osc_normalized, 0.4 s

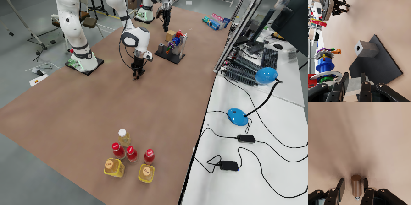R 405 -439 19, -7 -26 -96, 97 -26 0, 39. L 417 103 166, 37 -73 -57, -46 39 -80, 27. Camera 834 -1081 767, -20 53 -83, 89 44 6

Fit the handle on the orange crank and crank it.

[-0.002, -0.002, 0.000, -0.002, -0.006, 0.007, 1.00, 0.000, 0.000, 0.000, 0.000, 0.000, 0.000, 0.42]
